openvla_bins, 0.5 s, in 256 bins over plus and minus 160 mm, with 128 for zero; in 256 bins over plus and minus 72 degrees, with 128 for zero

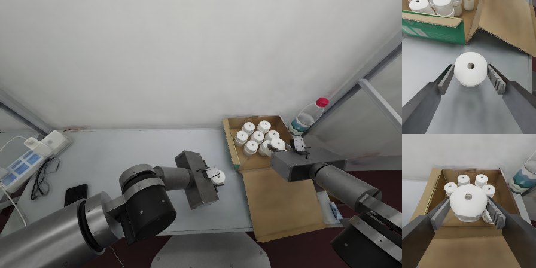R 251 39 494, -14 -30 94, 99 -9 11, 46. L 53 146 512, 59 21 78, 36 79 -49, 48. Camera 584, 4 -54 -84

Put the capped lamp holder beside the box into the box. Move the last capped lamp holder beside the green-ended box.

124 153 164 128 127 128 113 125 134 136 128 129 129 118
